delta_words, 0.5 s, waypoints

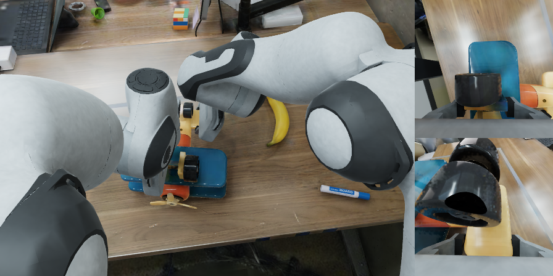R -21 779 594, -43 90 -5, 1 6 100, 55. L -98 725 431, -1 100 4, 12 -4 99, 52. Camera 882, 0 82 57, 100 0 0

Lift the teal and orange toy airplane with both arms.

R left 17 down 23 away 1 tipaway 1 ccw 5 tipleft 1 close 7 L left 5 down 22 near 6 tipaway 1 ccw 5 tipright 1 close 7
